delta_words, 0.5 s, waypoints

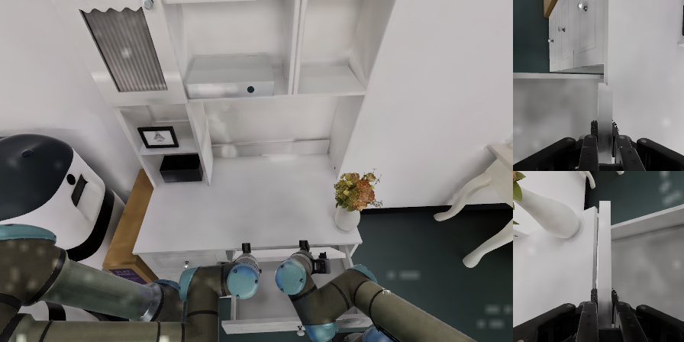R 168 848 375, 33 79 52, 3 54 -84, 16. L -53 845 366, -2 84 54, -3 -54 84, 16. Camera 988, -2 72 69, 100 2 0

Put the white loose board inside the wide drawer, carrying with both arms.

R right 15 down 179 away 59 tipaway 15 tipleft 1 close 16 L right 16 down 180 away 58 tipaway 15 close 16
